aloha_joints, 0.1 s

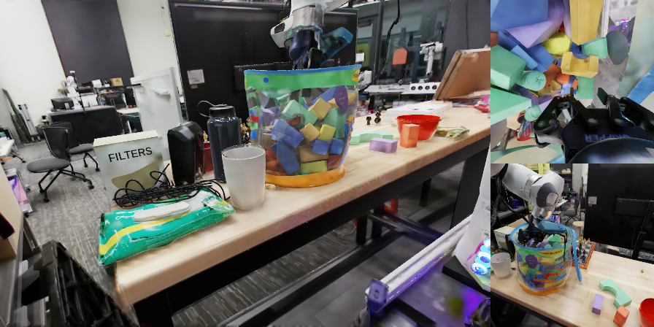R joints 17 -18 -8 -131 21 101 -70, 385 152 216, -25 35 -90, -91 22 34, 60. Camera -81 586 269, 83 -46 -33, -51 -86 -8
[0.296, -0.308, -0.136, -2.282, 0.362, 1.767, -1.229, 0.68]

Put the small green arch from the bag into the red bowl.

[0.301, -0.312, -0.115, -2.356, 0.381, 1.845, -1.238, 0.68]
